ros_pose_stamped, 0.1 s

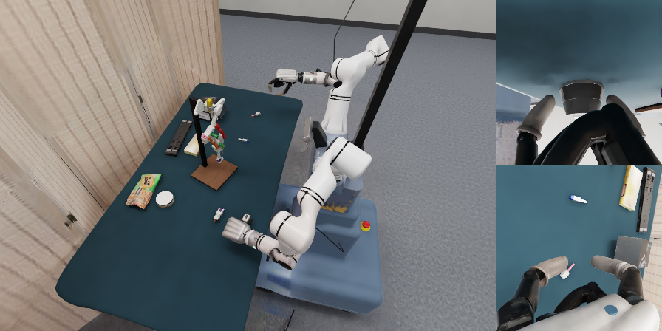R 283 -375 238, 48 31 -82, 85 9 53, 28, tips 14 94 120, 4 121 150, -8 77 94, -25 82 78, -43 76 77. L 286 270 27, -15 -75 -64, 98 -22 3, 55, tips 23 88 127, 44 134 144, 34 76 79, 51 74 70, 61 81 51. Camera 133 785 1053, 15 -63 -76, -97 -24 0
right_pose: {position: {x: 0.2833, y: -0.3753, z: 0.2384}, orientation: {x: 0.613, y: 0.731, z: 0.285, w: 0.091}}
right_gripper: {position: 0.0277}
right_thumb: {thumb_x: 0.0135, thumb_y: 0.0943, thumb_z: 0.1197}
right_index: {index_x: 0.0045, index_y: 0.1215, index_z: 0.1503}
right_middle: {middle_x: -0.0080, middle_y: 0.0774, middle_z: 0.0938}
right_ring: {ring_x: -0.0247, ring_y: 0.0816, ring_z: 0.0775}
right_little: {little_x: -0.0432, little_y: 0.0756, little_z: 0.0771}
left_pose: {position: {x: 0.2858, y: 0.2701, z: 0.0266}, orientation: {x: 0.711, y: 0.561, z: -0.322, w: 0.276}}
left_gripper: {position: 0.0545}
left_thumb: {thumb_x: 0.0232, thumb_y: 0.0881, thumb_z: 0.1270}
left_index: {index_x: 0.0443, index_y: 0.1338, index_z: 0.1445}
left_middle: {middle_x: 0.0342, middle_y: 0.0756, middle_z: 0.0787}
left_ring: {ring_x: 0.0510, ring_y: 0.0744, ring_z: 0.0698}
left_little: {little_x: 0.0608, little_y: 0.0805, little_z: 0.0513}

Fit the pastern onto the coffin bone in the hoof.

right_pose: {position: {x: 0.2832, y: -0.3755, z: 0.2385}, orientation: {x: 0.614, y: 0.731, z: 0.286, w: 0.090}}
right_gripper: {position: 0.0351}
right_index: {index_x: 0.0045, index_y: 0.1213, index_z: 0.1503}
right_little: {little_x: -0.0432, little_y: 0.0756, little_z: 0.0770}
left_pose: {position: {x: 0.2904, y: 0.2892, z: 0.0417}, orientation: {x: 0.713, y: 0.562, z: -0.317, w: 0.275}}
left_gripper: {position: 0.0615}
left_thumb: {thumb_x: 0.0231, thumb_y: 0.0883, thumb_z: 0.1268}
left_index: {index_x: 0.0443, index_y: 0.1330, index_z: 0.1444}
left_middle: {middle_x: 0.0342, middle_y: 0.0756, middle_z: 0.0786}
